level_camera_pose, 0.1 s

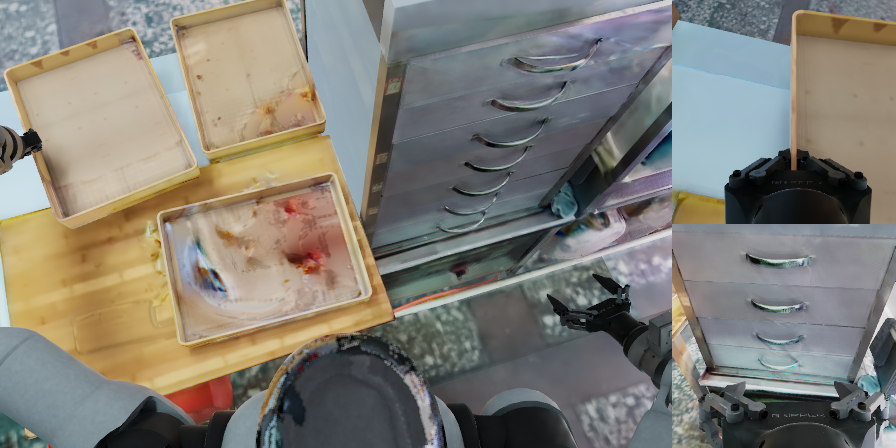R 465 1084 307, -33 59 73, 92 2 40, 102. L -628 1095 606, -13 88 46, 89 -11 45, 7. Camera 1232, 1 93 37, 100 -1 0
R616771327467559573592502540102 L343774402487588546589489545007

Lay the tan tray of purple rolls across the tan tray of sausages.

L349771397488588546589490544000
